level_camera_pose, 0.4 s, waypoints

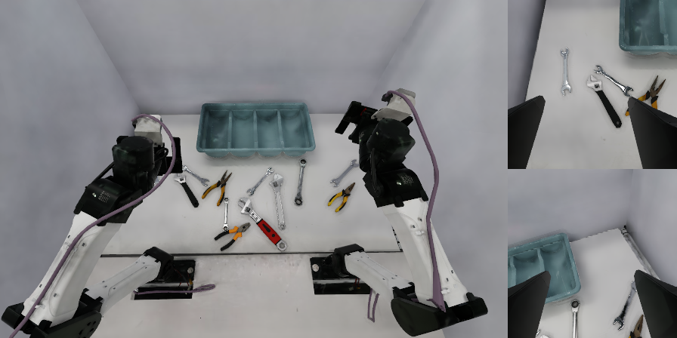R 310 452 444, 25 7 96, 96 10 -26, 93. L -270 527 371, -16 41 90, 98 15 10, 93. Camera 852, 1 85 53, 100 -1 0
R578613361525507596596510474093 L432632343484541590598515510093

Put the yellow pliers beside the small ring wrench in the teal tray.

L455665354508572569597511477093
